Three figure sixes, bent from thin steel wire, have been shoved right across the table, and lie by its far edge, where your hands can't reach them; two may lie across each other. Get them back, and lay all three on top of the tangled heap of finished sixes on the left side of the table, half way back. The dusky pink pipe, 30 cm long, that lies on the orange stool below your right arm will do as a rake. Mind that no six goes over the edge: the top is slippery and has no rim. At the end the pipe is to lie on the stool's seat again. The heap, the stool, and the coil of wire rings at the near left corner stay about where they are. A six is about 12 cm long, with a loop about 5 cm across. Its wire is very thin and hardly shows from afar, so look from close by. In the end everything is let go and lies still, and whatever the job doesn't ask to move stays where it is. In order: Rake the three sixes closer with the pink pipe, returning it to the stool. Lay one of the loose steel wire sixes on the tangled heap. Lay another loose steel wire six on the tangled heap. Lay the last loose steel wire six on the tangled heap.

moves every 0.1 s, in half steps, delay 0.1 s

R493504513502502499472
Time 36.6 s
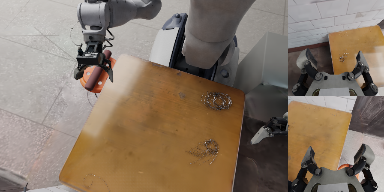C567 R453655328496555417400502506127e504652433 L579615256461558428413501549126e651623345

R486508525504504500472
R472516549511508499481
R463520567512510498500e476492553
R451524586515514499500e472486570
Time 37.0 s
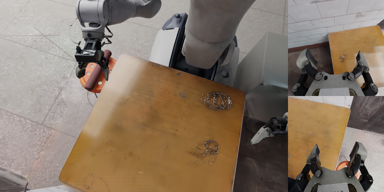C567 R450657334494559419401503510099e503652436 L579615256461558428413501549126e651623345

R445532597520516499500
R448536598520516499500
R450536597518514499500e483478570
R454540597517512498500e483472579
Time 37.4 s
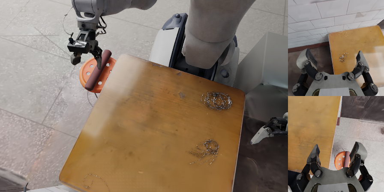C567 R439664354487569429402503521099e500649450 L579615256461558428413501549126e651623345

R456550601518512499500
R464558599515512499500
R470560596514512497500e514474560
R476566595512510498500e516474559
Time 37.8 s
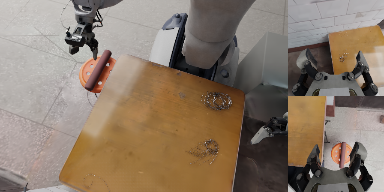C567 R431674373482576437404502529099e501645462 L579615256461558428413501549126e651623345

R479572593511508499500
R489580590510508497500
R493582585508506498500
R500584580505504497500
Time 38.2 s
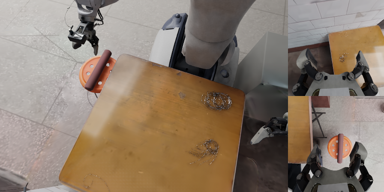C567 R429687388480579442405500533099e506641469 L579615256461558428413501549126e651623345

R506586579
R508590575
R512592573
R514592572e504478529
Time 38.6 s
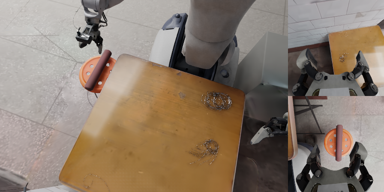C567 R429706404480580443406500533099e511639473 L579615256461558428413501549126e651623345

R515594571e493474533
R517590570
R517580561
R511556542
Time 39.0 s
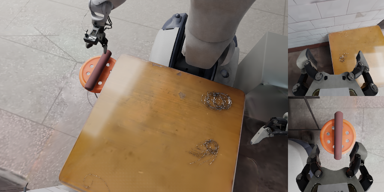C567 R432723416480580444406500534099e511636477 L579615256461558428413501549126e651623345

R509538529e482484517
R505518513e483484516
R506510511
hold
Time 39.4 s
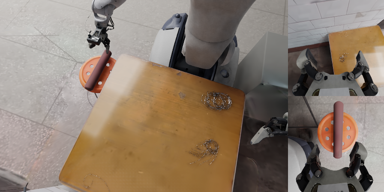C567 R433727420480580444406501534099e508635478 L579615256461558428413501549126e651623345

hold
hold
R499512503
R498526505
R498550508
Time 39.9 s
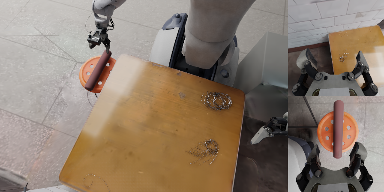C567 R433729420480580444406501534099e507635478 L579615256461558428413501549126e651623345

R496568509500502500500
R498582513
R498586513e450518461
R498576510e451516460
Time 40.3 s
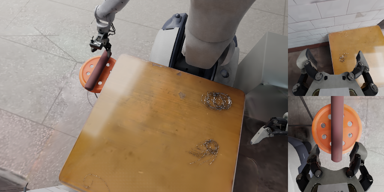C567 R432743423479580444406500535099e502638472 L579615256461558428413501549126e651623345

R500566509
R499554503
R498548501
R499540498
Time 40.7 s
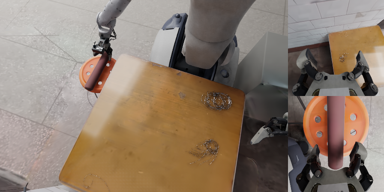C567 R431755425480580444406500535099e493641464 L579615256461558428413501549126e651623345

R501536497
R500520496
R500506496
hold
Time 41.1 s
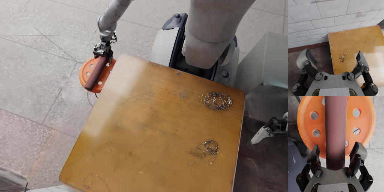C567 R432761425480581444406501535099e488643456 L579615256461558428413501549126e651623345

hold
hold
hold
R498500501501502502460
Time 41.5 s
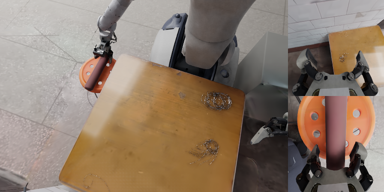C567 R431760424480581444406501535099e488643456 L579615256461558428413501549126e651623345

R498500501501502502460
R502500499500500500460
R500500500500500500460
R500500500500500500460
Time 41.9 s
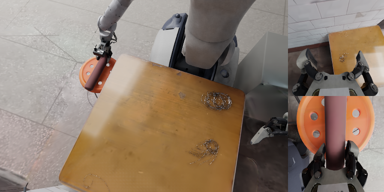C567 R431760424479581445406500535060e488643456 L579615256461558428413501549126e651623345

R500500500500500500460
R500500500500500500460
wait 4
R500488500
R500478500
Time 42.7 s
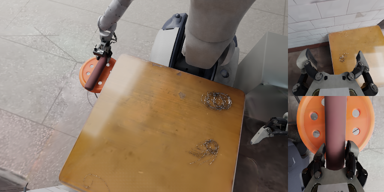C567 R431760424479581445406500535060e489643457 L579615256461558428413501549126e651623345

R499458498
R496444497
R495450496
R495462498
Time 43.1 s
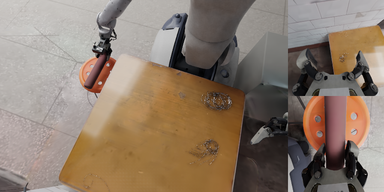C567 R432753425480581445406500535060e495641466 L579615256461558428413501549126e651623345

R496478497
R497490499
R499496498
R498496496
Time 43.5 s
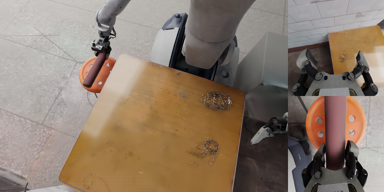C567 R432750425479581445406500535060e497640469 L579615256461558428413501549126e651623345

R496496497
R496496497
R497498499
hold
hold
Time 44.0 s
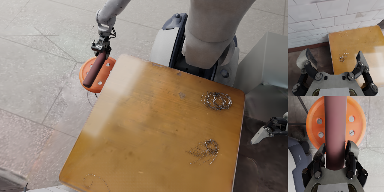C567 R432749424479581445406500535060e498639470 L579615256461558428413501549126e651623345

hold
R496488493
R495476487
R491454475502500499490
R489440467
R482416453
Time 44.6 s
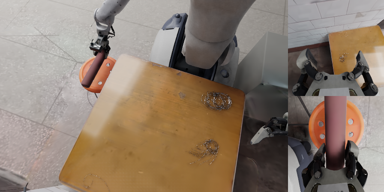C567 R431744422480582446407501536060e500638472 L579615256461558428413501549126e651623345

R481404447501498502490
R479396443503498501490
R478394442
R478394442501500502490e490488510
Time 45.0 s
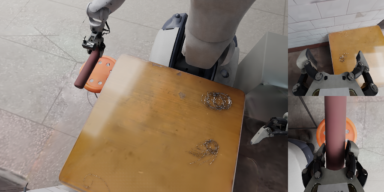C567 R427722410481583448407501535060e502637475 L579615256461558428413501549126e651623345

R479396443503500501490e480490506
R481398440505498502490
R482398433
R489400420503498501490
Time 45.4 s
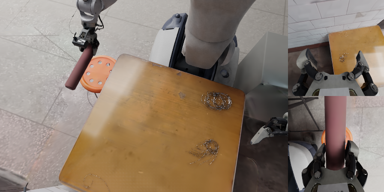C567 R424705401482585451407501536060e499636475 L579615256461558428413501549126e651623345

R496406416
R505414409504498500490
R514422404506498499490
R523432395504496500490
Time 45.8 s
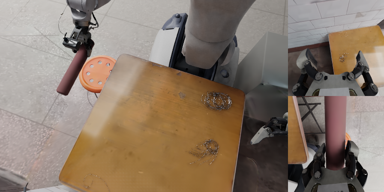C567 R424688385483588455407501537060e490637469 L579615256461558428413501549126e651623345

R530440391506498499490
R538452389507498496490e414476446
R541458385506496499490e406464444
R545474394509496500490
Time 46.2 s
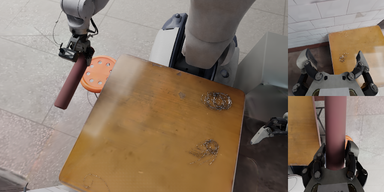C567 R431676362485590460407501537060e474635455 L579615256461558428413501549126e651623345

R552482395510498497490
R553484392510498497490e445478402
R551482388508498498490e453476396
R547484393509498500490
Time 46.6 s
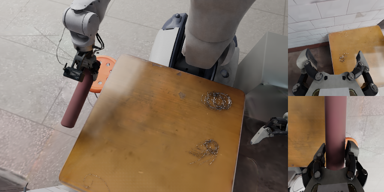C567 R441674341488593467407501537060e464630437 L579615256461558428413501549126e651623345

R552484390508498498490
R554482389508498498490e474452384
R549482392509498500490
R545482394509498500490
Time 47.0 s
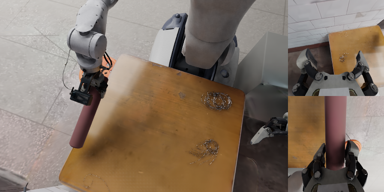C567 R451672323490595472407501536060e460625417 L579615256461558428413501549126e651623345

R549484397508500498490
R540484410508500498490
R535486425506500499490e528456412
R521488446
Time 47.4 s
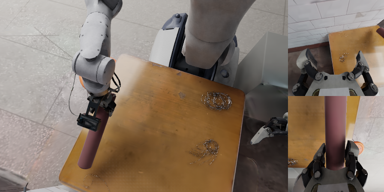C567 R461670304493597477407501536060e464618396 L579615256461558428413501549126e651623345

R512490464504500503490
R506496481
R502496492e499486489
R497498499e493488499
